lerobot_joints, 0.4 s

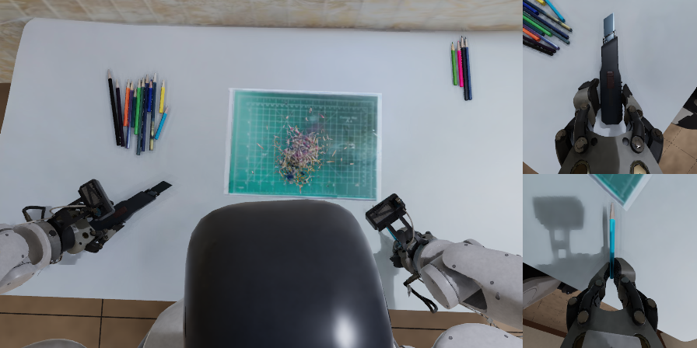R joints -23 -4 -26 -133 -30 26 32, 198 -266 38, 26 17 -95, 55 -83 0, 6. L joints 7 -7 46 -107 46 -10 11, 257 298 44, 34 -56 -75, -86 -52 0, 37. Camera 128 7 1313, 16 0 -99, -2 -100 0
{"right_j1.pos": -23.2, "right_j2.pos": -3.5, "right_j3.pos": -26.2, "right_j4.pos": -133.3, "right_j5.pos": -29.7, "right_j6.pos": 26.2, "right_j7.pos": 31.9, "right_grip.pos": 5, "left_j1.pos": 6.7, "left_j2.pos": -6.9, "left_j3.pos": 46.0, "left_j4.pos": -106.9, "left_j5.pos": 46.3, "left_j6.pos": -10.1, "left_j7.pos": 10.6, "left_grip.pos": 30}

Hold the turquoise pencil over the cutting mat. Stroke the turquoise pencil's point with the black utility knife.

{"right_j1.pos": -24.6, "right_j2.pos": -4.9, "right_j3.pos": -27.5, "right_j4.pos": -131.1, "right_j5.pos": -29.9, "right_j6.pos": 26.2, "right_j7.pos": 29.4, "right_grip.pos": 0, "left_j1.pos": 14.7, "left_j2.pos": -8.5, "left_j3.pos": 39.8, "left_j4.pos": -104.1, "left_j5.pos": 46.9, "left_j6.pos": -9.7, "left_j7.pos": 12.5, "left_grip.pos": 25}
